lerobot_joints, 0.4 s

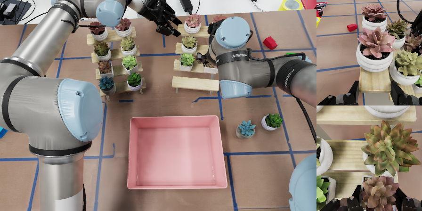R joints 95 -68 108 -151 -96 13, 640 -208 125, 37 -6 -93, -16 -99 0, 52. L joints -99 -146 -45 -79 40 91, 778 -81 178, -12 -76 -64, -99 15 0, 51. Camera 165 -18 802, 41 3 -91, -1 -100 -4
{"right_j1.pos": 95.4, "right_j2.pos": -68.0, "right_j3.pos": 107.7, "right_j4.pos": -151.5, "right_j5.pos": -95.8, "right_j6.pos": 13.2, "right_grip.pos": 59, "left_j1.pos": -98.5, "left_j2.pos": -146.2, "left_j3.pos": -45.5, "left_j4.pos": -78.8, "left_j5.pos": 40.1, "left_j6.pos": 91.0, "left_grip.pos": 59}

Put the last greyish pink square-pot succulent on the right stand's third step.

{"right_j1.pos": 95.4, "right_j2.pos": -67.5, "right_j3.pos": 107.5, "right_j4.pos": -151.8, "right_j5.pos": -95.8, "right_j6.pos": 13.2, "right_grip.pos": 85, "left_j1.pos": -98.5, "left_j2.pos": -146.2, "left_j3.pos": -45.5, "left_j4.pos": -78.8, "left_j5.pos": 40.1, "left_j6.pos": 91.0, "left_grip.pos": 13}
